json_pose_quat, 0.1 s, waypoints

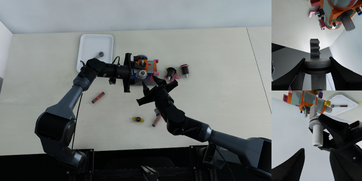R 279 -26 304, 82 36 -44, -44 90 -8, 41. L 341 -1 236, 13 -83 -54, 95 -6 31, 46. Camera -5 42 993, 34 -2 -94, -3 -100 1
{"right": {"position": [0.279, -0.026, 0.304], "rotation": [0.524, -0.212, 0.821, 0.086], "gripper": 0.041}, "left": {"position": [0.341, -0.001, 0.236], "rotation": [0.414, 0.688, 0.547, -0.238], "gripper": 0.046}}

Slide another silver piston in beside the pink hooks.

{"right": {"position": [0.295, -0.018, 0.297], "rotation": [0.524, -0.209, 0.821, 0.085], "gripper": 0.042}, "left": {"rotation": [0.415, 0.689, 0.545, -0.237], "gripper": 0.000}}
